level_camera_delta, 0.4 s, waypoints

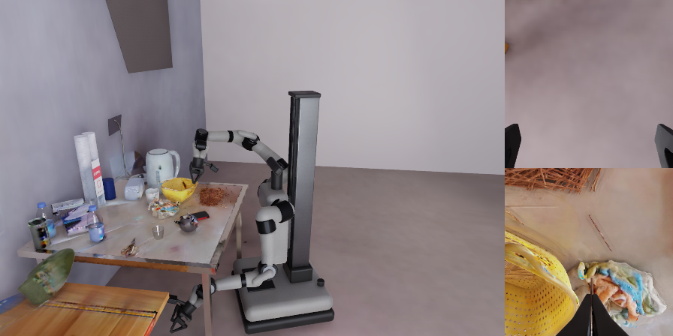R -304 688 1678, -23 97 -8, 21 -3 -98, 1. L -367 1231 1259, -69 67 -28, -18 22 96, 89. Base. Camera 825, 0 34 94, 100 0 0

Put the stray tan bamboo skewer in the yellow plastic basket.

R447493577499551486499 L500500500500500500499 B500500500
